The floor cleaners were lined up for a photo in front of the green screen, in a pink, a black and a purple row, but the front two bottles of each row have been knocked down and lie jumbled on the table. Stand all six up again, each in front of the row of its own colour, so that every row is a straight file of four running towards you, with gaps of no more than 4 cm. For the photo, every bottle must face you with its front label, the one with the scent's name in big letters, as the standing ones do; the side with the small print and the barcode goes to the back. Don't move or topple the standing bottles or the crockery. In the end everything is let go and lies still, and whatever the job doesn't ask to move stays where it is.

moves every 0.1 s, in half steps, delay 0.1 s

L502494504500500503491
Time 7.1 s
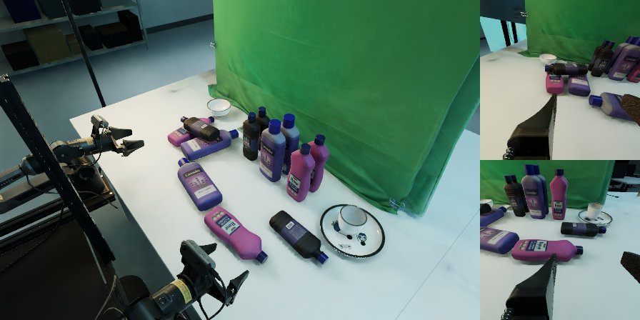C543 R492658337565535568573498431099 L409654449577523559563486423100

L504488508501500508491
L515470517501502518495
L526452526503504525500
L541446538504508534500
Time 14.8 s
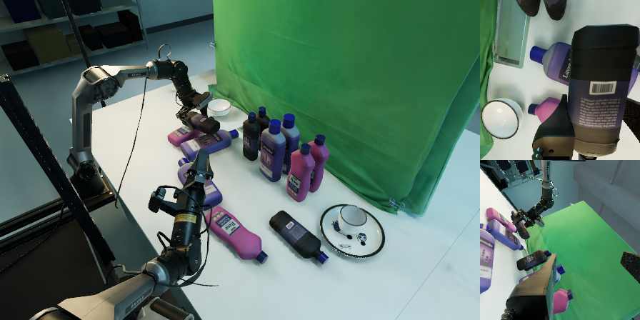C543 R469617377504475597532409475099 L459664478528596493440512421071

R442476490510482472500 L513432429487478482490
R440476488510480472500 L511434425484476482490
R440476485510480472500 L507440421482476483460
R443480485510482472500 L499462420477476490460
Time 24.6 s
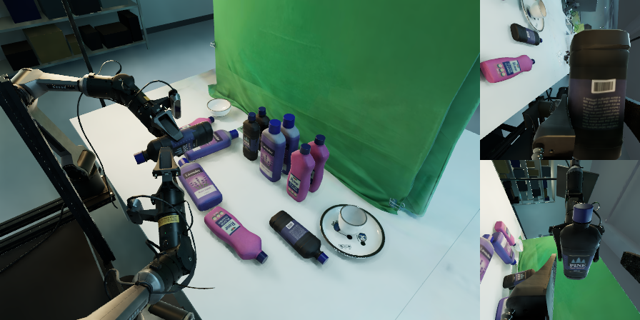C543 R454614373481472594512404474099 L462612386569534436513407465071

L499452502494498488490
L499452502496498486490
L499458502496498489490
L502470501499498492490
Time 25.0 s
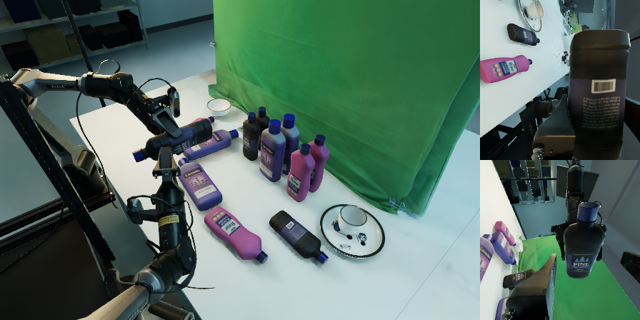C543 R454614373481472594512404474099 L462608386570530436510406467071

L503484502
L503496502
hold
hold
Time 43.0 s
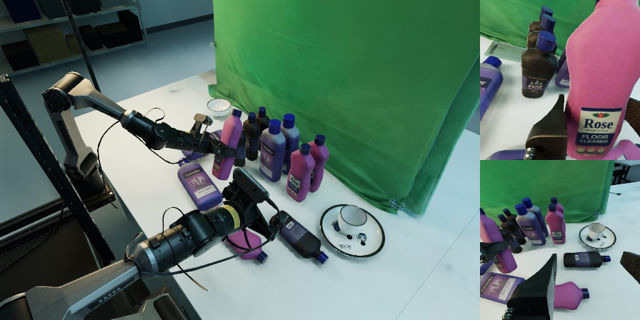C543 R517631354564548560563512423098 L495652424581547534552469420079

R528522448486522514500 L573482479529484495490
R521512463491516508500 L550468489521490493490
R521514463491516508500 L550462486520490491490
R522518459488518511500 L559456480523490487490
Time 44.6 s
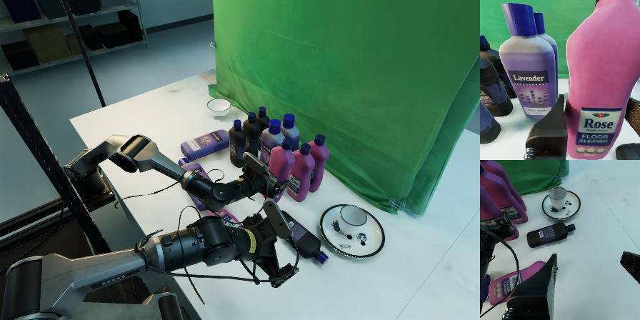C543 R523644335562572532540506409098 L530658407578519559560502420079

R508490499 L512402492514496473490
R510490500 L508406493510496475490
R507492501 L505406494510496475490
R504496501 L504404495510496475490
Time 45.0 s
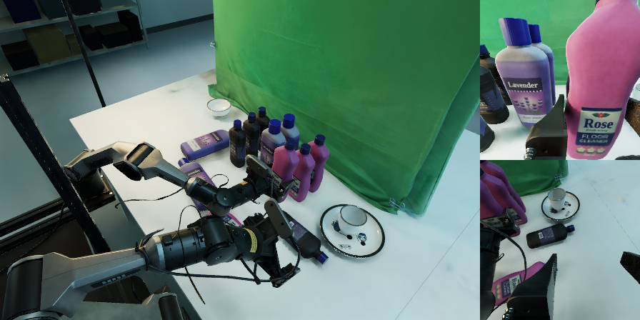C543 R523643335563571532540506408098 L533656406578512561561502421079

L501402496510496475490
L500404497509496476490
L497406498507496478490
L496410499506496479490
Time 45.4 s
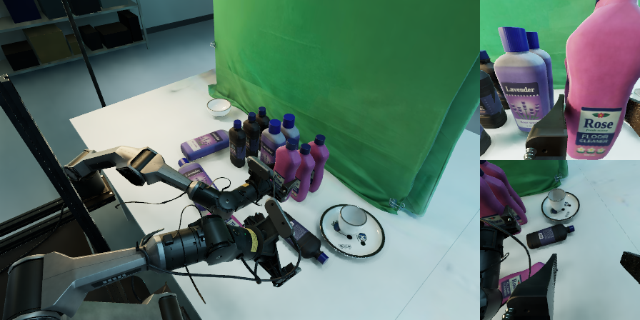C543 R523643335563571532540506408098 L534654405578508562562503421079

L493414499505498481490
L493414499505498481490
L493416499502498481490
L492416501502498481490
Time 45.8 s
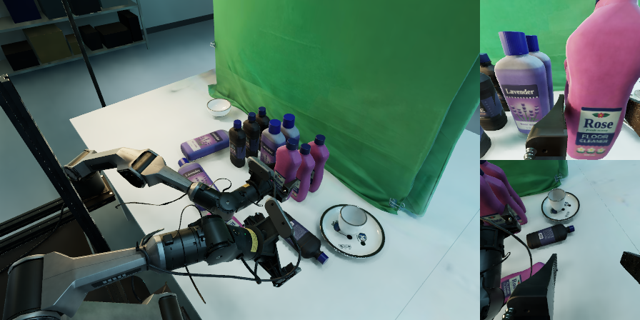C543 R523643335563571532540506408098 L534653405578505562562503422079

L493424502502498484490
L496442502500500487490
L497464500499500492490
L500490500
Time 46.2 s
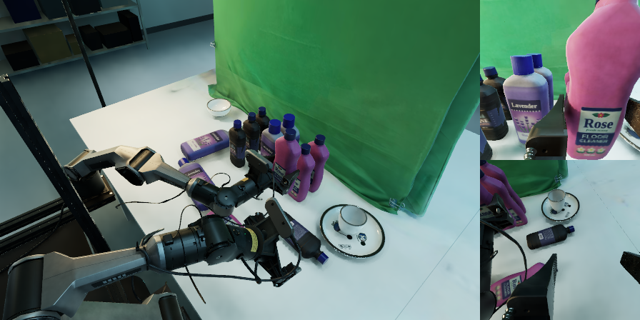C543 R524643335563571532540506408098 L533643405578499563563500422079

L500506500
L501510498
L501510498
L501510498
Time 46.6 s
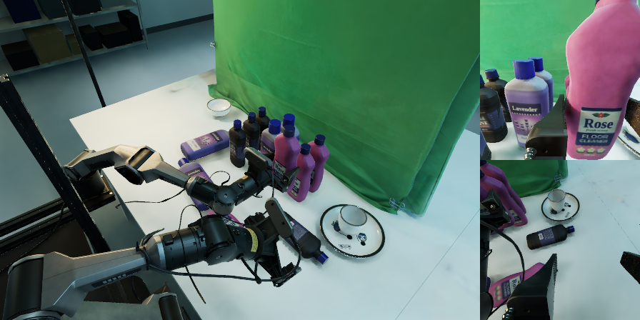C543 R524643335563571532540506408098 L533643405578499563563499422079

L501508498
L501508498
L501508498
L501508498
L501508498
L500506500
L500504500
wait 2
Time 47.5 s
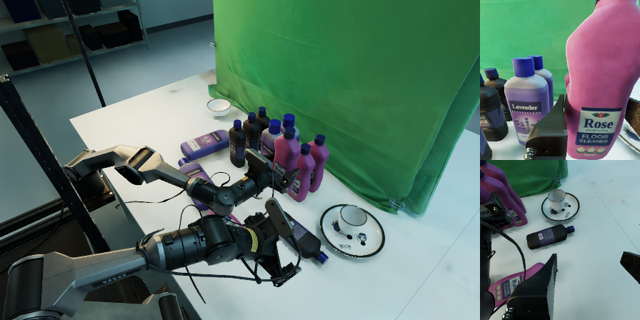C543 R524643335563571532540506408098 L533644405578499563563500422079

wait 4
L502502501
L503508502
L508520503
L509534505
L512546507
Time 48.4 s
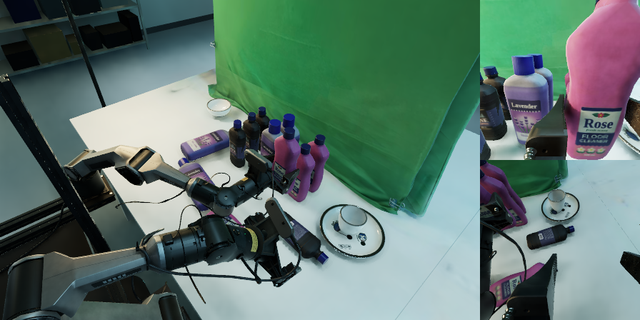C543 R524643335563571532540506408098 L534646405578500563563499422079

L513550510
L511544509
L508538509
L505534509
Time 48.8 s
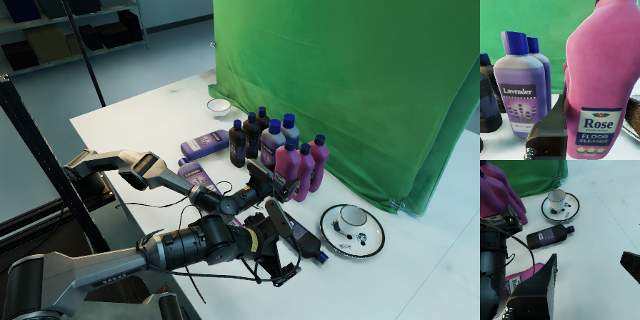C543 R524643335563571532540506408098 L535656404579501562562500421079

L504532511
L504530511
L504528511
L503518512
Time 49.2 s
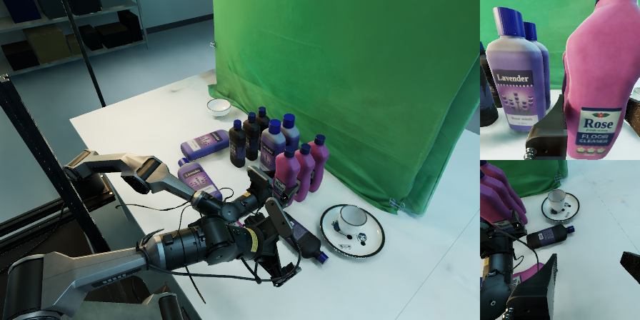C543 R524643335563571532540506408098 L535662404579501561561499421079

L501512511
L500508513
L500502513
L500504513
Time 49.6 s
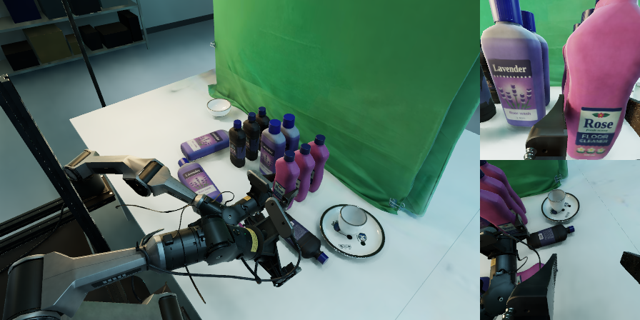C543 R524643335563571532540506408098 L536665404579501561561499421079

L500508513
L500506513
L503506510503496500490
L503508505
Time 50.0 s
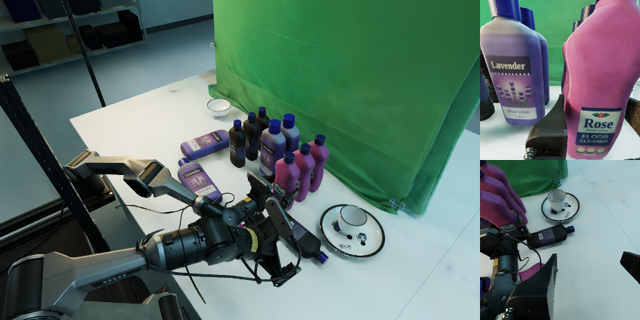C543 R524643335563571532540506408098 L536666404579500561561499421079

L502508507
L500508510
L498508512
L498508512500496503518
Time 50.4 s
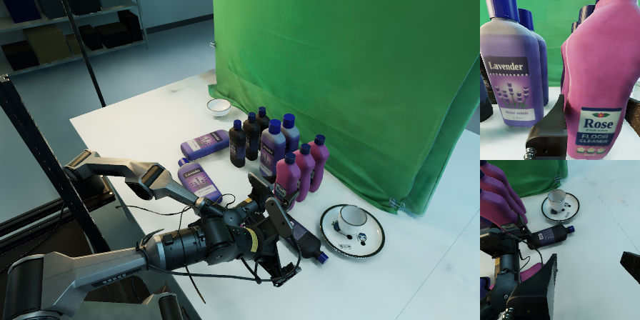C543 R524643335563571532540506408098 L536666403579499561561499421080

L498508512500496503517
L498508512500496503514
L498528509501496508500
L498544506501498511500
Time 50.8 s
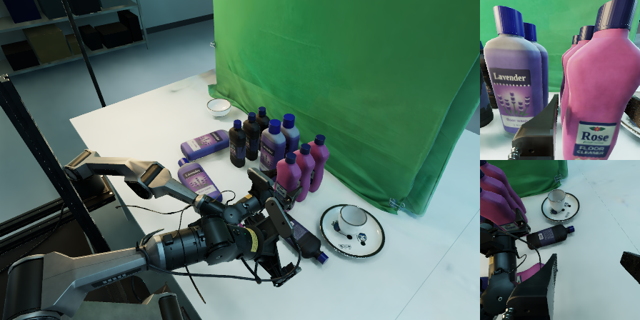C543 R524643335563571532540506408098 L536660404578496562562498421095

L499544504500500510500
L499538504499500507500
L500528503
L500516500
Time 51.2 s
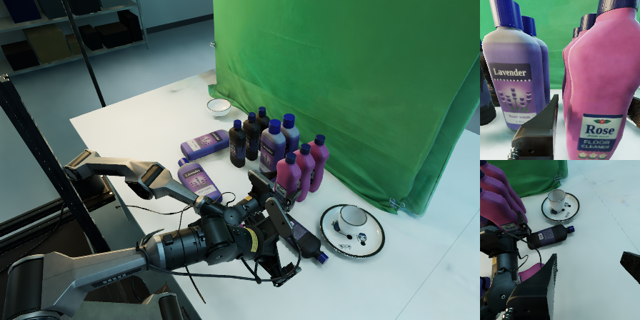C543 R524643335563571532540506408098 L536665405578499562562500422095

L501506498
hold
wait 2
R502500504497496500492 L500496490
R504502508496494502492 L499496482
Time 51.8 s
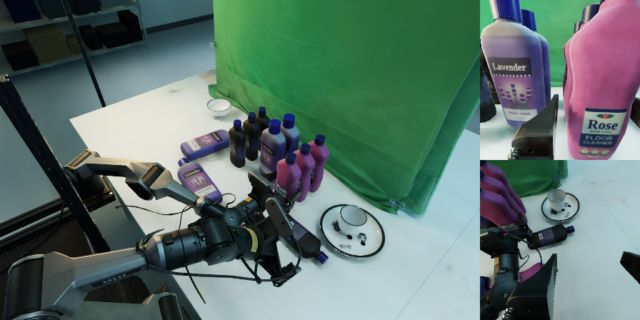C543 R524643335563571532540506408095 L536666405578499562562500422095

R509506517492484504495 L488490473
R511510524488476503500 L479486465
R513516536483466505500 L461480453499504502500
R514520540481462508500 L449468449497504500500
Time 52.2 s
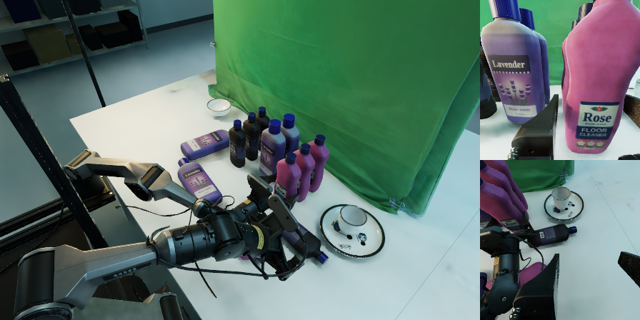C543 R526645339559574534549501413091 L534667401579501562562502421095

R514520540481458508500 L437458447496510502500
R513522538481458508500 L430454447498514506500
R506514528488468506500 L447460460499510504500
R506514525488470506500 L444462471502514507500
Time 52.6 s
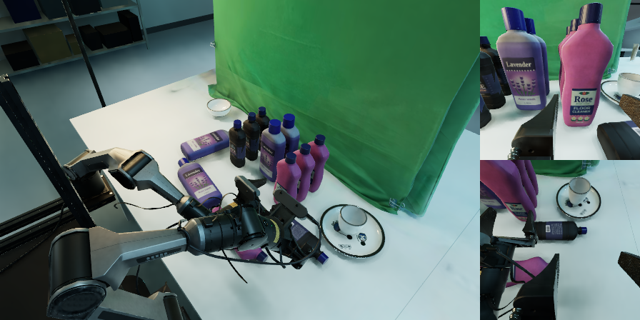C543 R529649346547580537569494427091 L523662393582507557557503418095

R506516525488470506500 L433466478503518512500
R505514522491472505500 L437470480502518514500
R505516522491470505500 L436470485502522517500
R506516525489468507500 L428472491504526521500
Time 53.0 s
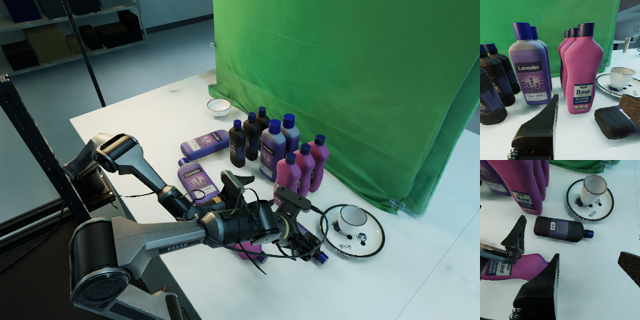C543 R531652350539583539579491440091 L511658392585515550549509413095

R505514522491470505500 L434476496502524520500
R505516522491468505500 L432478505501528521500
R506518525489464504500 L430482511500532526500
R504514521492470504500 L446486510502526520500
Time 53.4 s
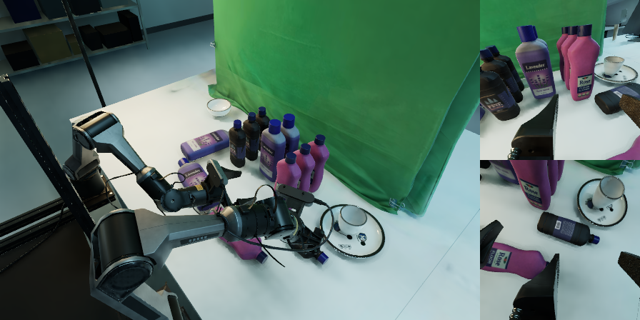C543 R533655353530586540589489455091 L499656394589528537534513407095

R504514521491466505500 L450490514501528521500
R503516525491460505500 L447494522501532524500
R505520529489454507500 L446498523502540527500
R503522528489452507500 L450498521503544528500
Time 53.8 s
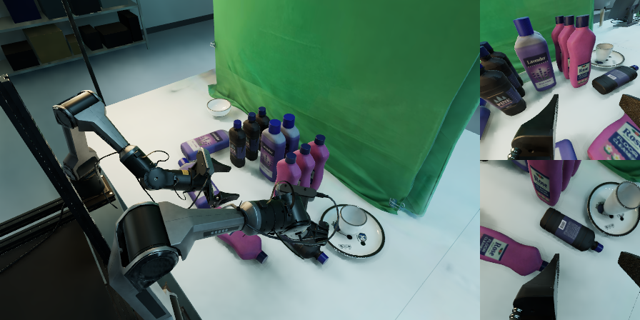C543 R536658357520589540596489476091 L490656398589541521516515403095

R503522528491452505500 L458500515504546527500
R500522528491452505500 L461502510506548525500
R499522527493452505500 L466506511507548523500
R497520526493450505500 L468508511508548522500
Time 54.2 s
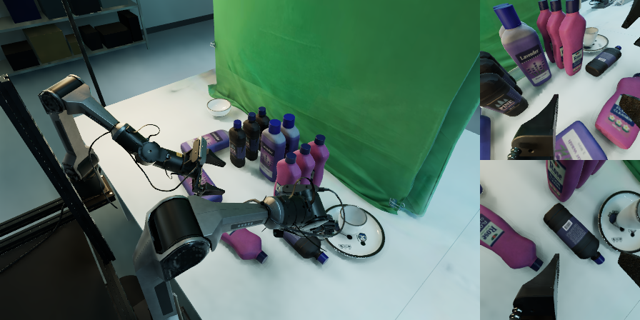C543 R538662360511591539599489497091 L485656401585552503493516402095

R496520525492450507500 L470510512509548520500
R496520525492450507500 L469510514512550520500
R497520523493450505500 L467514519512550520500
R496520518493448505500 L467516522514550521500
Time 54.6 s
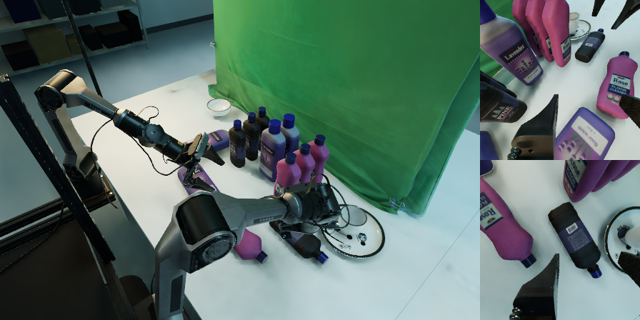C543 R540666365500593537597491524091 L480660405576563485467517407095

R496520515492448504500 L466514527512550520500
R494518513492448504500 L464516533512548520500
R493516512493452505500 L458526540511548522500
R493514509493456505500 L454534542511548524500
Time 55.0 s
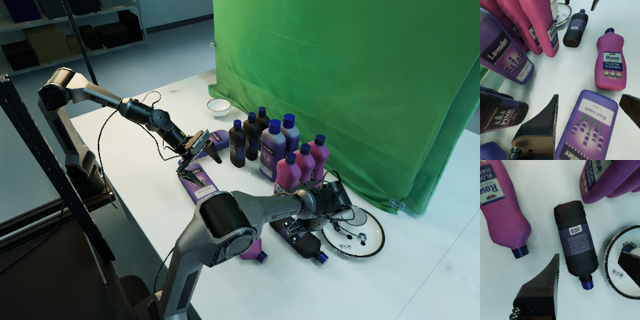C543 R541670367489594532586493551091 L473663412561574470441517421095

R491510505495468506500 L450538544509546525500
R489504501496478505500 L449536541504540524500
R487500500498484506500 L456530536502534520500
R487498500499490504500 L462522529502528517500
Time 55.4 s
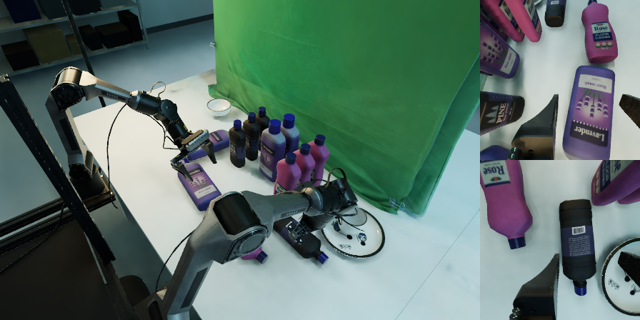C543 R542672368485595529580494560091 L466668419545581462426510433095

R486498499499492504500 L469516524500522513500
R486496499499494504500 L472514519500518510500
R487496497499496504500 L478512515501514508500
R488498498 L481510511499514507500
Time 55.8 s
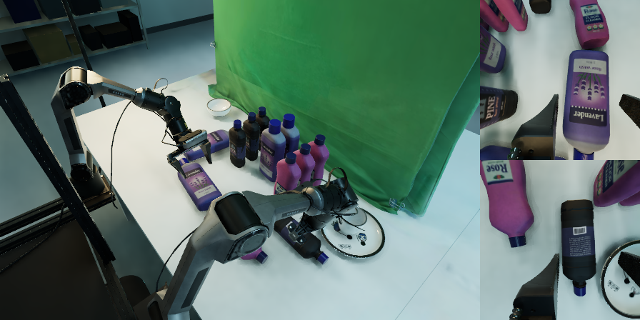C543 R541672368483594528579495562091 L462670423537583458420506440095

R493498499 L487506507501512506500
R497498500 L487506507499510504500
L487506507499510504500
L485506509498510506500
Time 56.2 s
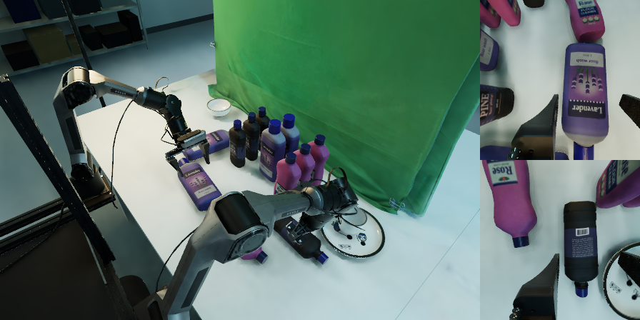C543 R540672368482594528578496562091 L460671424533584457418503443095

L488506506499510504500
L492504504499508504500
L496502499
hold
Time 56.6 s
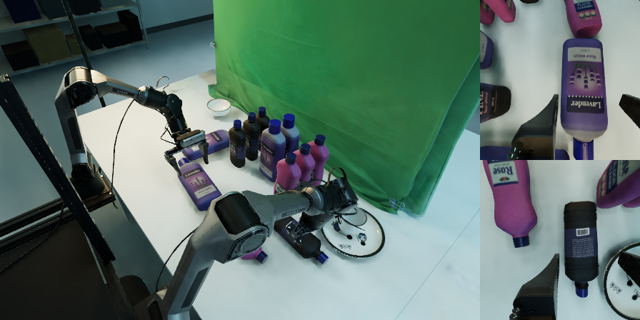C543 R540672368482594528578496562091 L459672425530585456416502446095

hold
hold
hold
hold
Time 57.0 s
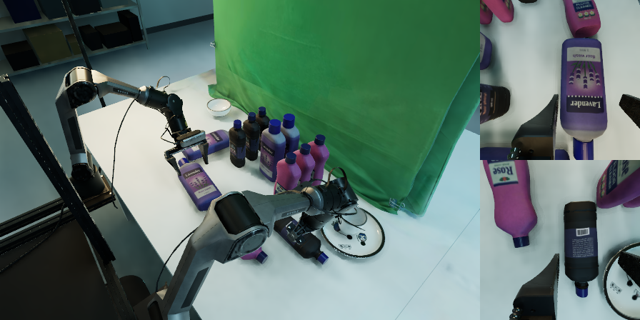C543 R540672368482594528578496562091 L458672425529585455416501446095

hold
hold
L505514491
L509528482498500499500
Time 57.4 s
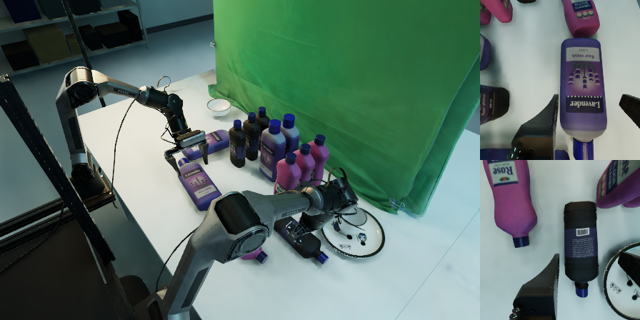C543 R540672368482594528578496562091 L458672425529585455415500447095

L513546474
L517558465
L520560465
L522558466
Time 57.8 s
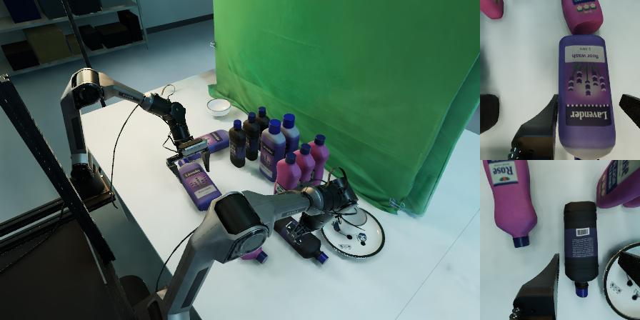C543 R540672368482594528578496562091 L460682420528584454414500448095

L520548475
L515540478
L508524486
L506512492
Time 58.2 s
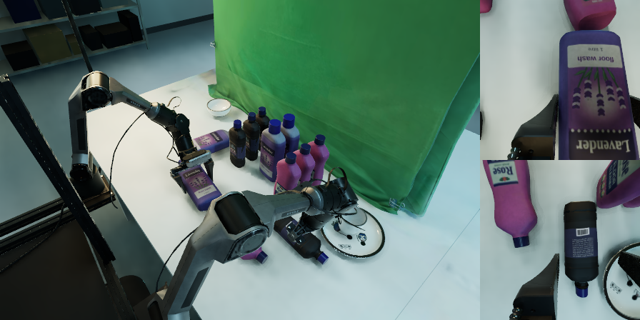C543 R540672368482594528578496562091 L462687417528584454415501448095

L502502497
L500498500
hold
hold
L500498500501498498460
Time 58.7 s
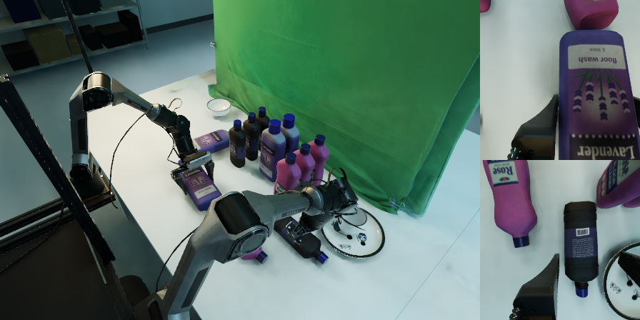C543 R540672368482594528578496562091 L463687417528584455415501448092

L500498500501498498460
L498498499500498500460
L498498499500498500460
L498498499500500500460
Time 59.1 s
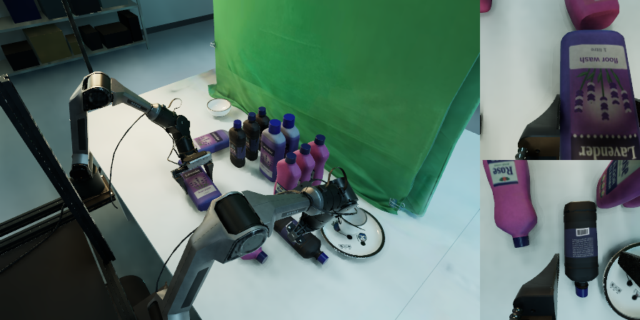C543 R540672368482594528578496562091 L463687417529584455415501448087

L500498500500500500460
L501486498498500499490
L504474498500500497490
L504452498
L505430497
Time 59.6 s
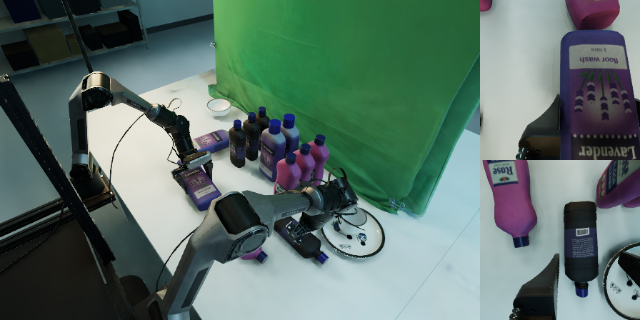C543 R540672368482594528578496562091 L462687417528585456416500446087

L509406495503506492490
L519382492508510486490
L530372491519514479490
L533374491526518477490
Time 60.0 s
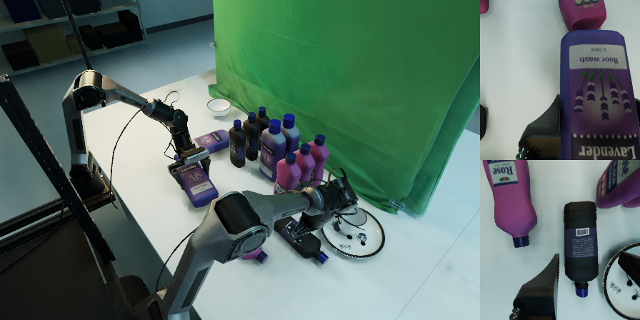C543 R540672368482594528578496562091 L460678417525588459413502451087

L532390492533520475490
L531402494537522476490
L532412498540524476490
L536416500541524474490
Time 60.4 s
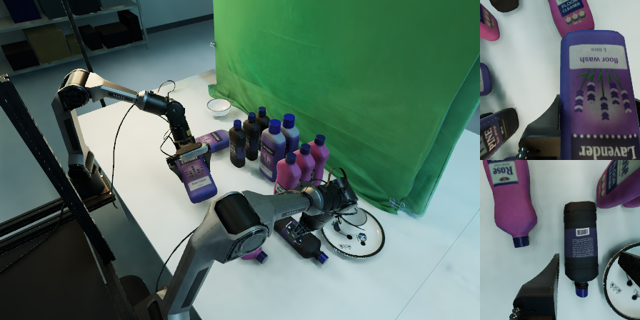C543 R540672368482594528578496562091 L461670416523593473407513465087

L539420506541524471490
L544422509541524471490
L551424513542524470490
L556424514542524470490
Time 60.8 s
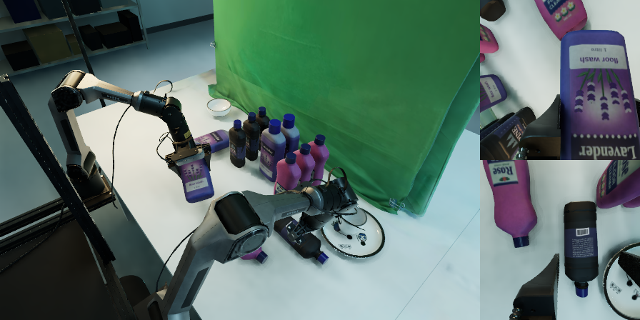C543 R540672368482594528578496562091 L462668416523597490403521485087

L561426513542524470490
L566428514542526470490
L570432515542528470490
L573434514542528470490
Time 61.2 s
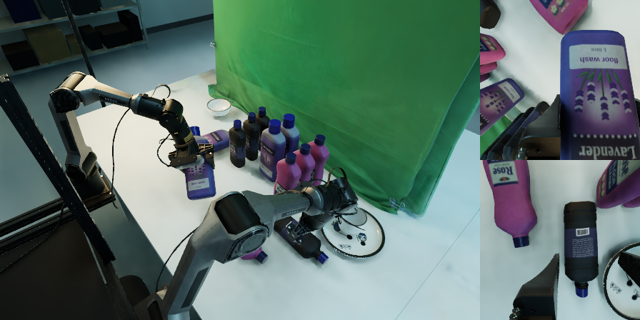C543 R540672368482594528578496562091 L466666418526596508404526505087

L580432515543528468490
L587428513543530465490
L594424511543532465490
L598422509541534464490
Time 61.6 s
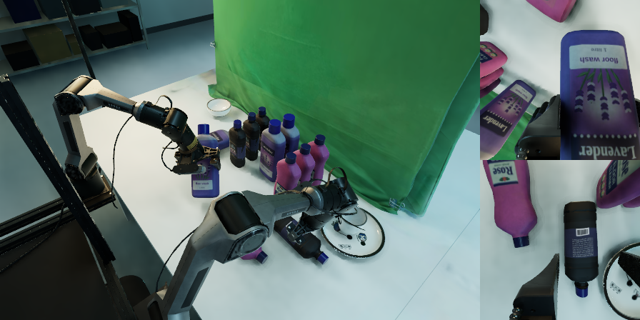C543 R540672368482594528578496562091 L472666420531592524407525526087

L599420507543534465490
L602418507543534465490
L605416507545536466490
L607414506545536466490
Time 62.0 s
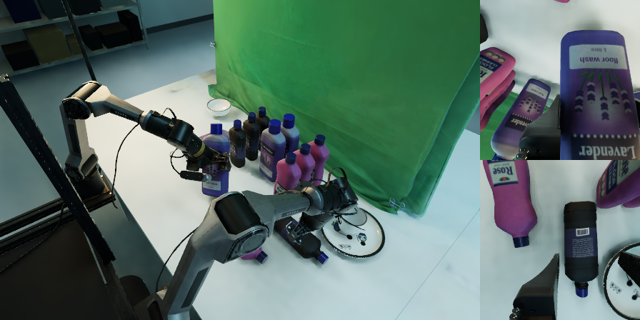C543 R540672368482594528578496562091 L481667422540584537414520546087

L609412507543536468490
L609410507545536469490
L606410508545536469490
L599408507541532471490
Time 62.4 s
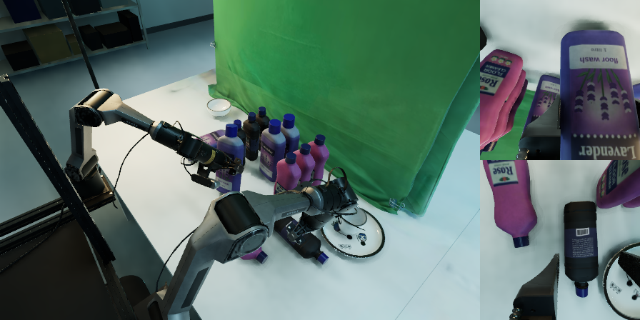C543 R540672368482594528578496562091 L494668424550573547425510565087

L582406506531526471490
L572404506527522473490
L565406505524518473490
L563406507523516475490
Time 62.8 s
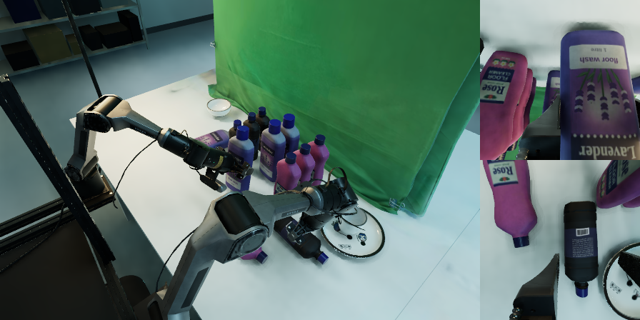C543 R540672368482594528578496562091 L500668425556567549430505572087

L559406506520516475490
L555406505519516477490
L552406508519514477490
L552406508519512477490
